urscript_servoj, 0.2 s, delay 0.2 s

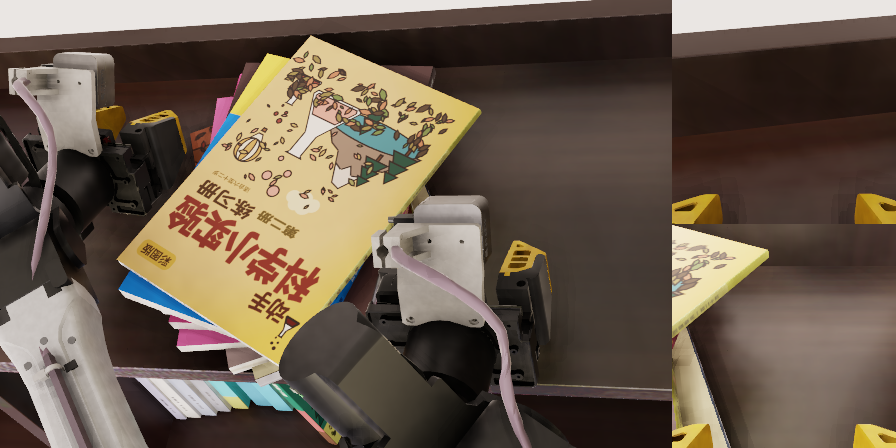R joints 59 122 131 -41 56 27, 394 170 441, 95 -1 -31, -1 -100 1, 49. L joints 36 128 136 -37 41 20, 541 484 418, 92 -13 -37, -14 -99 1, 46. Camera 3 -4 1115, 50 33 -80, 17 -94 -29
servoj([1.0259, 2.1356, 2.2787, -0.7192, 0.9738, 0.4765]) # right
rq_move(121) # right
servoj([0.6318, 2.2316, 2.3706, -0.6518, 0.7183, 0.3424]) # left
rq_move(130) # left

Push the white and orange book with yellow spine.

servoj([1.0257, 2.1207, 2.2537, -0.7033, 0.9696, 0.4684]) # right
rq_move(120) # right
servoj([0.5740, 2.2217, 2.3480, -0.6177, 0.6658, 0.3083]) # left
rq_move(129) # left
